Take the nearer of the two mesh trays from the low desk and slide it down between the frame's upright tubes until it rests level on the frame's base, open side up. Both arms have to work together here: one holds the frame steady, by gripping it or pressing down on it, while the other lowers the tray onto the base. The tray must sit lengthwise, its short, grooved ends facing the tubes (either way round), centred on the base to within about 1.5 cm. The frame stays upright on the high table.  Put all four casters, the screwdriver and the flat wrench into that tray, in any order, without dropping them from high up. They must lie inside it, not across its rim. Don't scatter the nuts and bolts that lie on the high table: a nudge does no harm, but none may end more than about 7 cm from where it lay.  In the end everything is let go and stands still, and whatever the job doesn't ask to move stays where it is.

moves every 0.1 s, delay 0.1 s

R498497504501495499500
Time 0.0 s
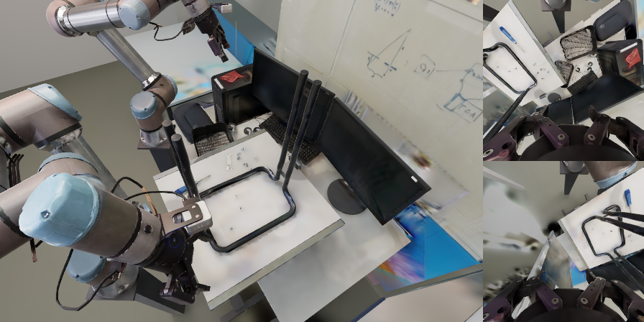C554 R482636283549587501501499600088 L485637474547588499502500600087

R496494507503490498500
R492488513505483496500
R490483517507478494500
R488480520508474493500
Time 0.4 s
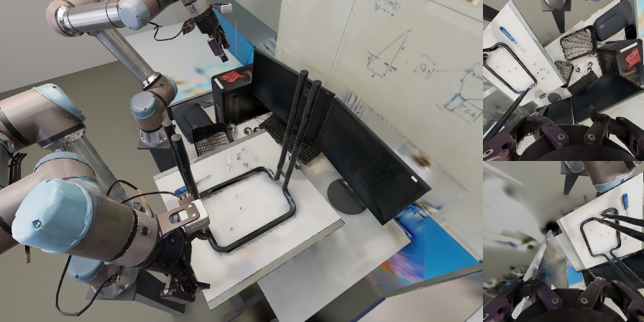C554 R481635285550586508491496600088 L485637474547588499502500600087

R487478522508472493500
R487477522508471492500
R486477523509471492500
R486477522509470492500
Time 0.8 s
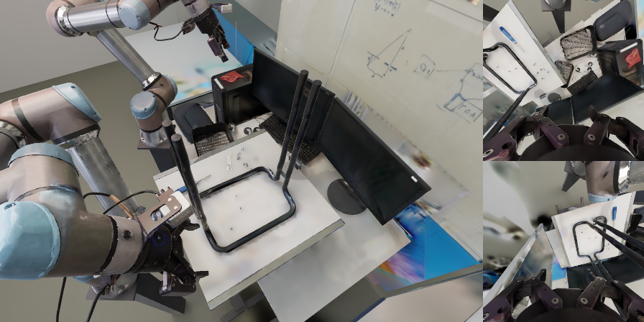C554 R478630291550583526468490594088 L485637474547588499502500600087

R486477523509470492500
R486477523509470492500
R486477523509470492500
R486477523510470492500
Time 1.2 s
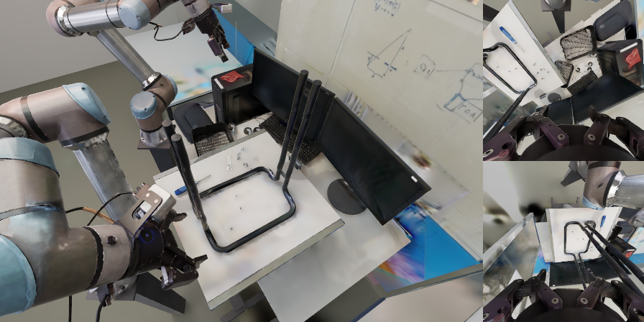C554 R474625296546577544445486582088 L485637474547588499502500600087

R485477522510470492500
R485477522510470492500
R485477522509470492500
R484478522509469493492
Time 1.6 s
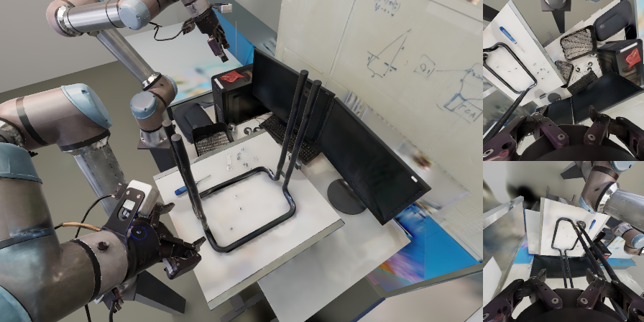C554 R471620301537570561425484564088 L485637474547588499502500600087

R484478523509469493492
R484478522509469493487
R484478522509469493487
R484478522509469493485
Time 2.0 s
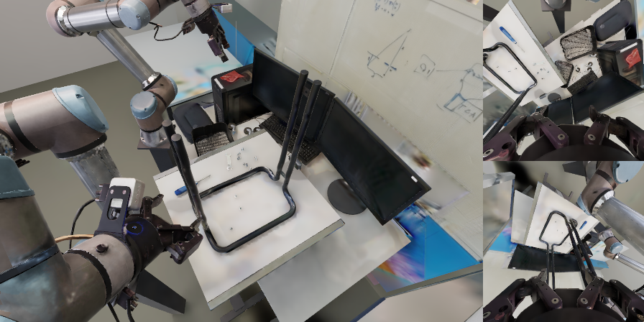C554 R467614307524563574410485542079 L485637474547588499502500600087

R484478522509469493490
R484478522509469493486
R484478522509469493489
R483478521510470492486
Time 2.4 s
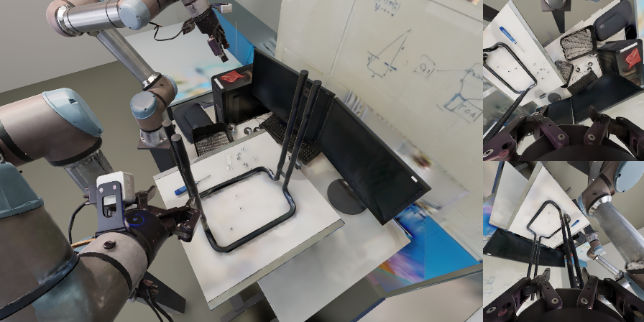C554 R463609312507556582402488517069 L485637474547588499502500600087

R483479521510470493489
R483479521510470493486
R484479521509470493490
R486481518508473493489
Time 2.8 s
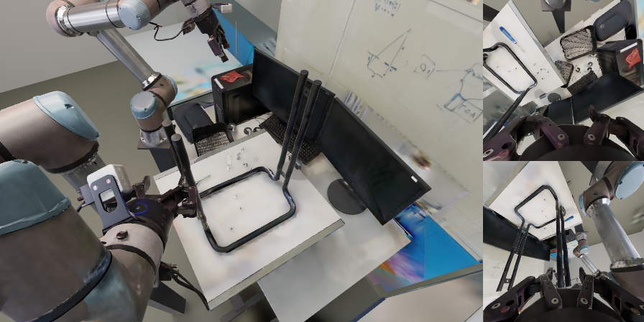C554 R459604317489550586401494491058 L485637474547588499502500600087

R487483516507476494492
R491488511505483496494
R494492507503489497500
R497496504502494499500
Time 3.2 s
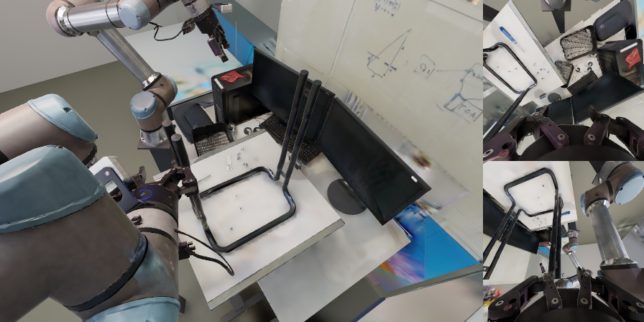C554 R456601321475546585404499473050 L485637474547588499502500600087

R498498502501497499500
hold
hold
hold
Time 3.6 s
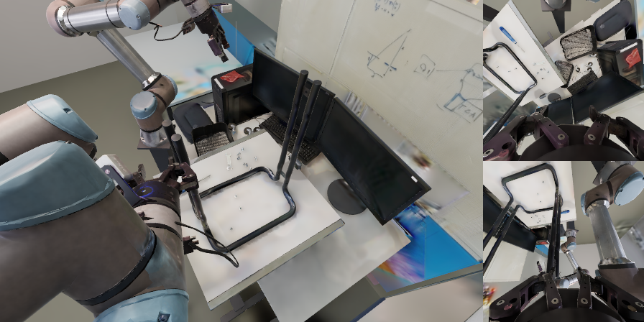C554 R456600321474545585404500470050 L485637474547588499502500600087

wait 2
L501501500
L505504500501502501500
L511510500502503502500
L518518501503506503500
L526526502504508505500
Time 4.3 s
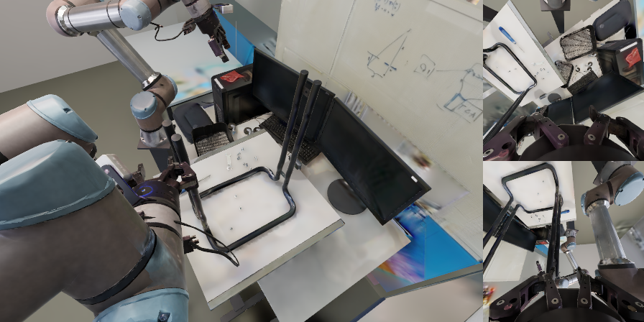C554 R456600321473545585405500470050 L487638474546589499504499600087

L533535503504511506500
L539544506505513507500
L544554509505515508500
L548564514505517509500
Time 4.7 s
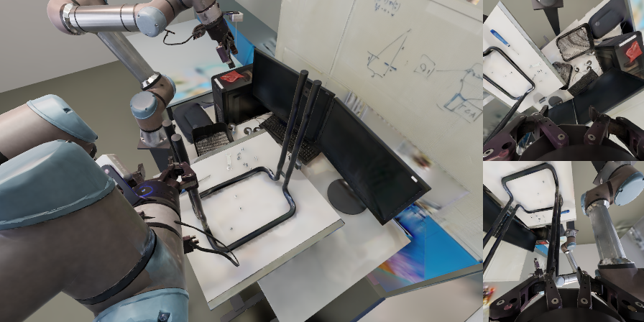C554 R456600321473545585405500470050 L495646475541591498513496599087

L550574520505520510500
L551584526504521510500
L549594532503523510500
L545603538502524510500
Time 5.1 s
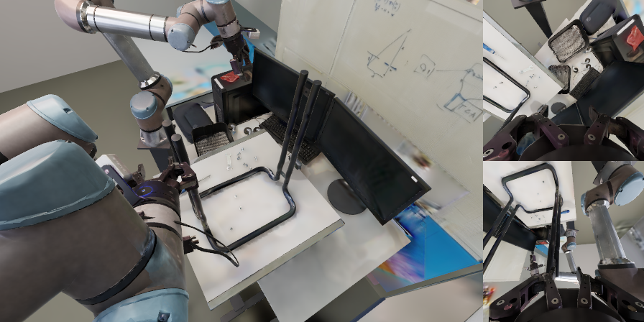C554 R456600321473545585405500470050 L507664479533594496530494595087

L540611544501526510500
L532619549499526509500
L522593539499520506500
L514597542497520505500
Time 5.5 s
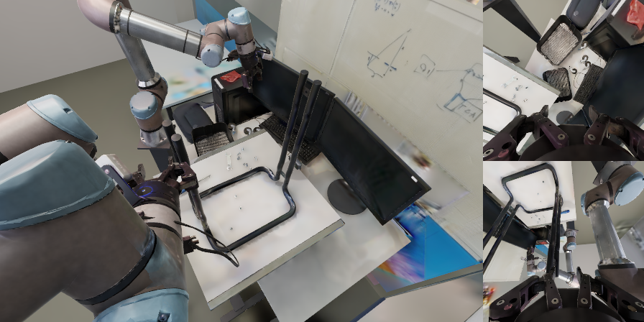C554 R456600321474545585405500470050 L517690490524597491550496587087

L507602545496521505500
L500614550495523504500
L497592541496519503500
L490598542495519502500
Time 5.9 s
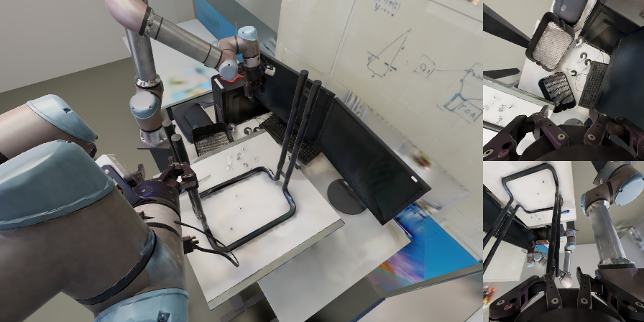C554 R456600321474545585405500470050 L519714500518597484564501577087

L482603543494520501500
L473612545493521500500
L464619545491522498500
L469592534493517498500
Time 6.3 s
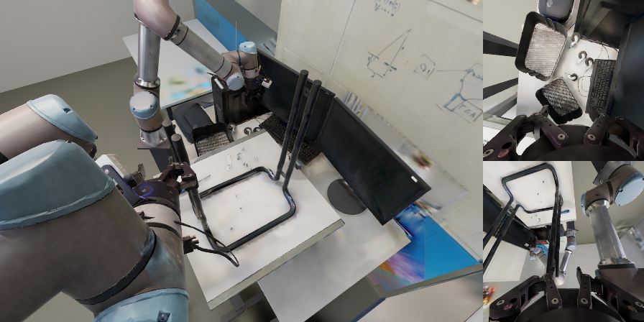C554 R456600321474545585405500470050 L514739510514596476576505565087

L463591530493517497500
L459588527492516496500
L452591525492517495500
L447592522491517493500
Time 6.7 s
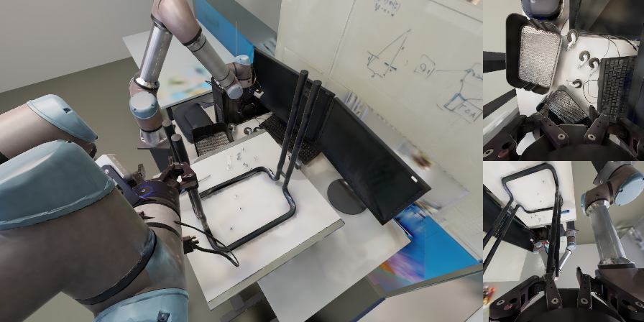C554 R456600321474545585405500470050 L505761518513594468584507553087

L445588518492516493500
L445581513492514492500
L448572508493513492500
L452561505494511493500
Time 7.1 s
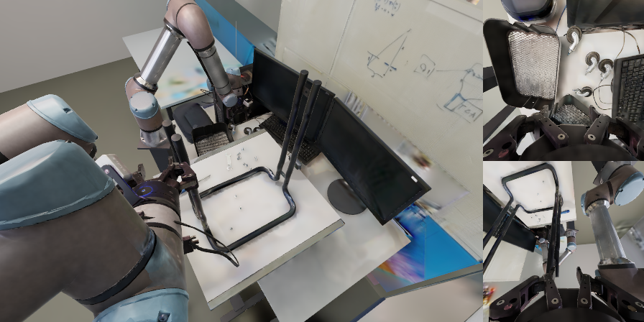C554 R456600321474545585405500470050 L493782522514591460591504541087

L459551502495509493500
L467539500496507495500
L476528499497505496500
L484518499498503497500
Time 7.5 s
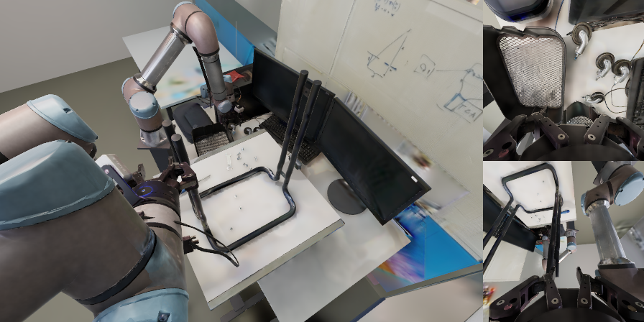C554 R456600321474545585405500470050 L483793523515588456594501534087

L491510499
L495505500
L497503500
L498502500
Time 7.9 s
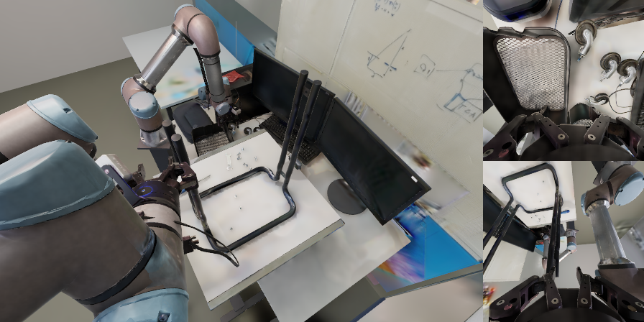C554 R456600321474545585405500470050 L481796523516588455594500533087

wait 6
L503513498
L508543492
L511573486
L510581483
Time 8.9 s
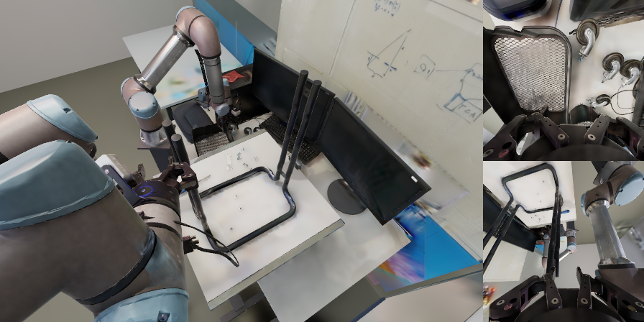C554 R456600321474545585405500470050 L482802522516588455594500533087

L507566485
L504544489
L502525494
L501512497
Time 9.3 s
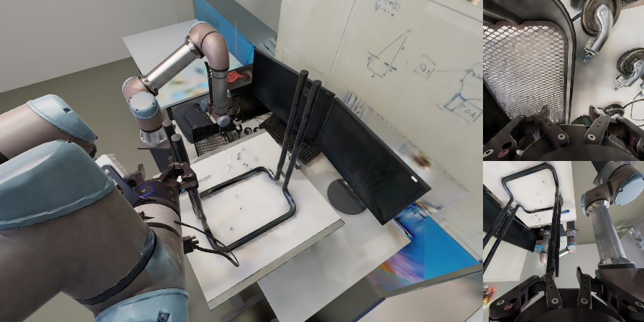C554 R456600321474545585405500470050 L483817518516588455594500533087

L501505498
L501502499
hold
hold
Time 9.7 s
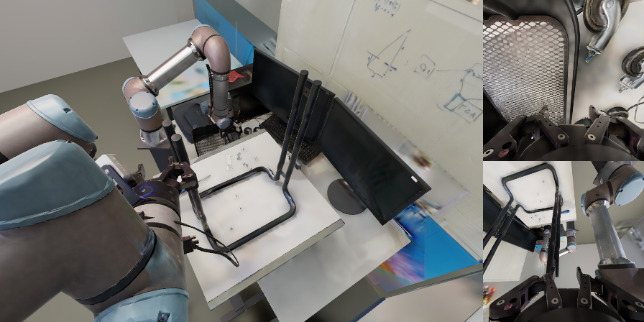C554 R456600321474545585405500470050 L483819518516588455594500533087

L500498501
L500498501
L500498501
L500498501
L500498501
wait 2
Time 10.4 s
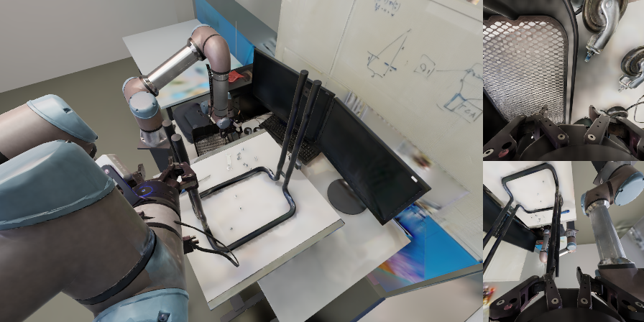C554 R456600321474545585405500470050 L483818518516588455594500533087

hold
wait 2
L500501500500501500460
L500501500500501500460
L500501500500501500460
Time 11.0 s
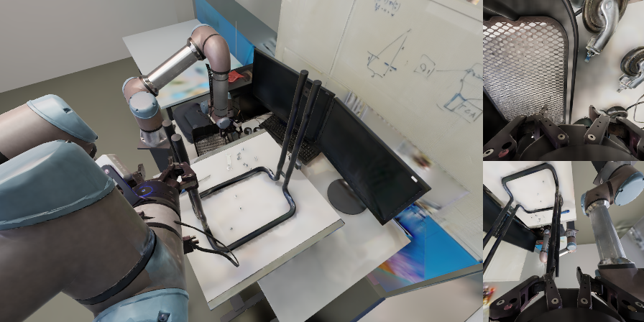C554 R456600321474545585405500470050 L483818518516588455594500533087

hold
L500500500500500501460
L500500500500500501460
L500500500500500500460
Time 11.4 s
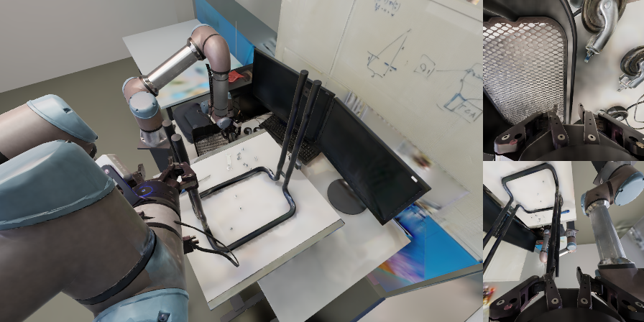C554 R456600321474545585405500470050 L483818518515588454595500532047

L501500499500500500460
L501499500500500500463
L501499500500500500477
L501499500500500500490
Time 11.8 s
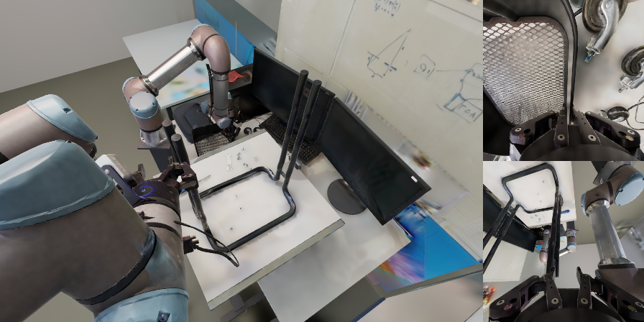C554 R456600321474545585405500470050 L483818518515588454595500532007

L501499500500500500493
L501500500500500500493
L500500500500500500493
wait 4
L500484500
L500468500
L500444500
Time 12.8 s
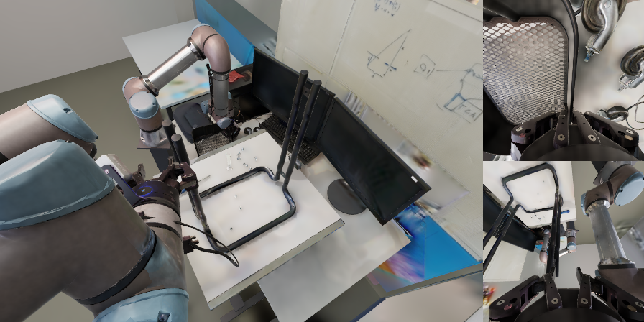C554 R456600321474545585405500470050 L483816518515588454595500532006

L499426500
L499413498500499500495
L499406496
L499427496
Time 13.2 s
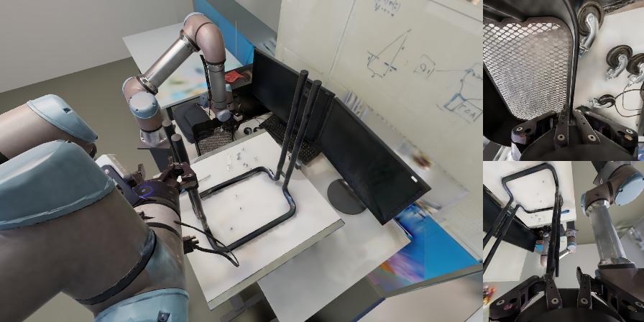C554 R456600321474545585405500470050 L484798518515588455595500533006

L500425492500496500494
L501423488500494500494
L501415486500491500494
L502408485500488500494
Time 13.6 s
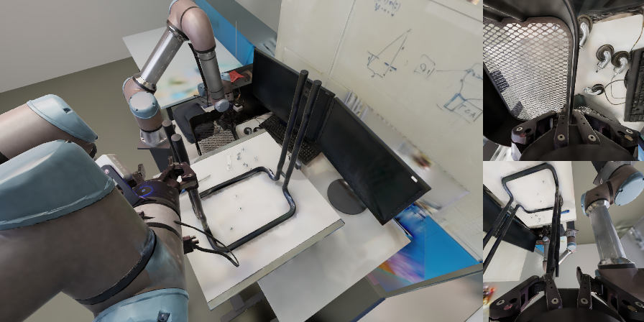C554 R456600321474545585405500470050 L484780517517588455593500536006

L501428488500490500494
L501426494499488500494
L500424500499487500494
L499416508499484500494
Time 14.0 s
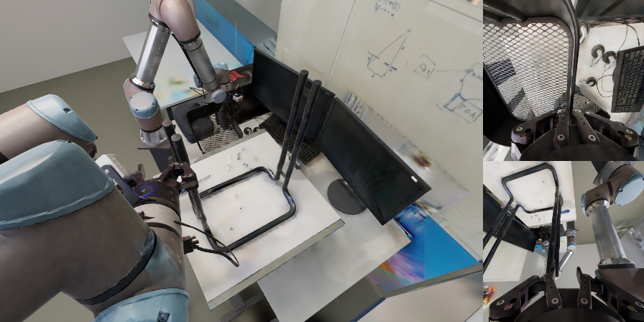C554 R456600321474545585405500470050 L485761514521588457590500544006

L499409515500482500494
L498429513500485500494
L497427516500484500494
L496425518500484501494
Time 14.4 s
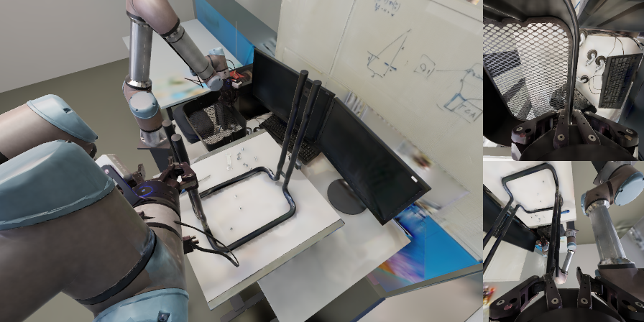C554 R456600321474545585405500470050 L485741517527588460583500556006

L496417520500482500494
L496409522499480500494
L496429517499484500494
L496426512499483500494
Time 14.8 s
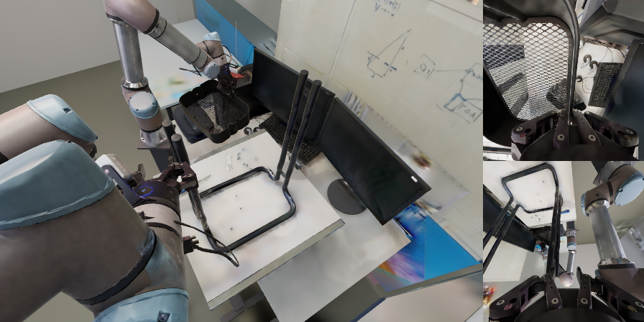C554 R456600321474545585405500470050 L484721522532588465574500567006

L496423508499482500494
L497415500499479500494
L498408493499477500494
L498428492499482500494
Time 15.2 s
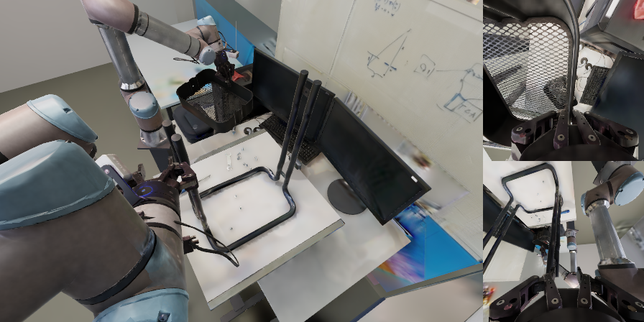C554 R456600321474545585405500470050 L483703524537588470562500578006

L499428481498482500494
L500428472498481500494
L501424461497479500494
L501421452497478500494
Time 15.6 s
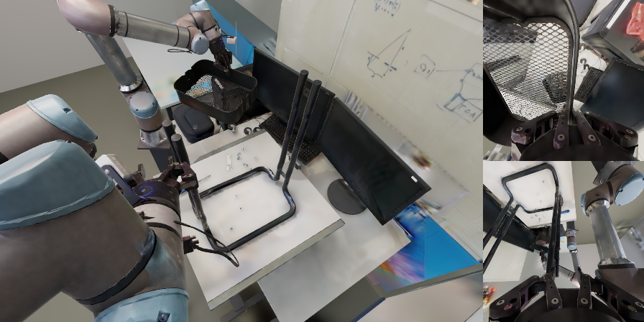C554 R456600321474545585405500470050 L483685519542587475549502587006

L501439460497483500494
L500439457497482500494
L499437454497482500494
L498431448497480500494
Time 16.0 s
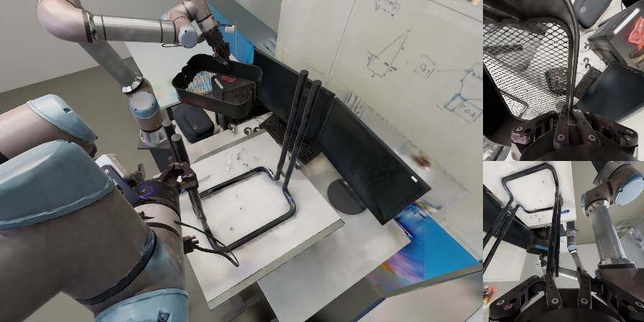C554 R456600321474545585405500470050 L484669508545587480535504594006

L496426443497478500494
L496442455497483500494
L493441454497483500494
L491439453497482500494
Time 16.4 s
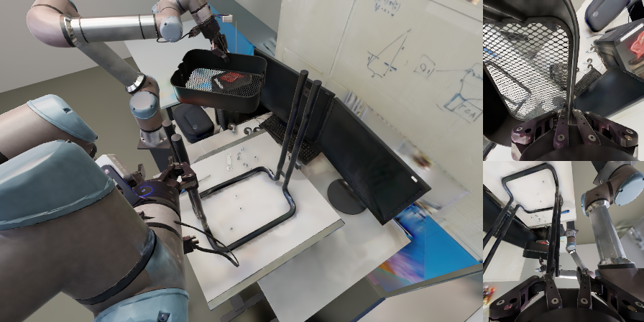C554 R456600321474545585405500470050 L483653496548587485519506598006

L488433447497481500494
L486427443497479499494
L488443455497484499494
L486442454497483499494
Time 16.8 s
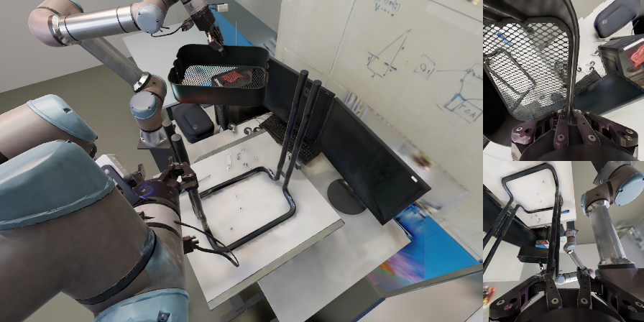C554 R456600321474545585405500470050 L480638483549587491504508600006

L484440453497483499494
L481435447497481499494
L478430443497480499494
L483444456497484499494
